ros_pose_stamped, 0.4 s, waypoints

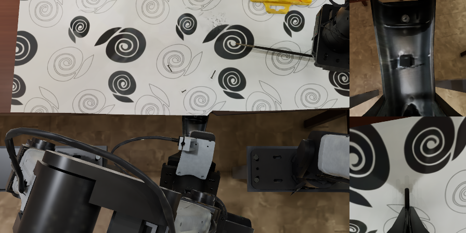R 200 -255 34, -4 0 -100, -98 17 4, 3. L 24 -27 -59, 60 -7 -79, -14 -99 -2, 38. Camera -14 -1 725, 15 1 -99, 0 -100 -1
right_pose: {position: {x: 0.1995, y: -0.2552, z: 0.0336}, orientation: {x: 0.643, y: -0.766, z: -0.013, w: 0.017}}
right_gripper: {position: 0.0026}
left_pose: {position: {x: 0.0236, y: -0.0270, z: -0.0594}, orientation: {x: 0.944, y: -0.071, z: 0.321, w: 0.014}}
left_gripper: {position: 0.0381}

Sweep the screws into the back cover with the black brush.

right_pose: {position: {x: 0.2188, y: -0.2214, z: 0.0458}, orientation: {x: 0.883, y: -0.469, z: -0.001, w: 0.004}}
right_gripper: {position: 0.0000}
left_pose: {position: {x: 0.0236, y: -0.0272, z: -0.0593}, orientation: {x: 0.944, y: -0.071, z: 0.321, w: 0.014}}
left_gripper: {position: 0.0000}
